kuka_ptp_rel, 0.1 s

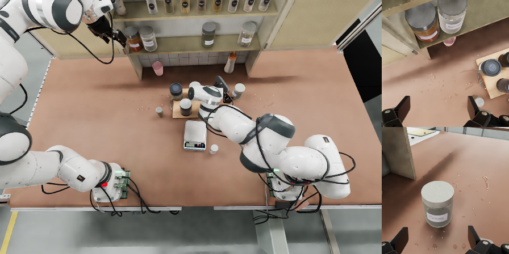R joints 91 55 -52 -101 -11 119 116, 517 -229 100, 37 -74 -56, -89 -46 3, 84. L joints -32 -10 15 -106 2 111 2, 557 375 475, 24 -9 -97, -34 -94 0, 84. Camera -92 24 1048, 36 1 -93, -1 -100 -1

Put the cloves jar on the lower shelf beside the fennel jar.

R: PTP_REL {A1 0.16, A2 0.41, A3 -0.15, A4 0.21, A5 0.16, A6 -0.16, A7 -0.09}
R: GRIP(84.8)
L: GRIP(84.8)
